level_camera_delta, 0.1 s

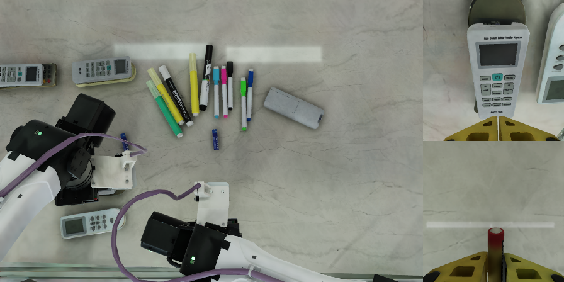R -4 802 -16, 5 99 15, 100 -5 1, 10. L -250 752 76, -21 98 -4, 11 -2 -99, 0. Camera 847, -1 98 20, 100 1 0

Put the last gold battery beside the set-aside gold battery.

R473504489501501504496 L500500500
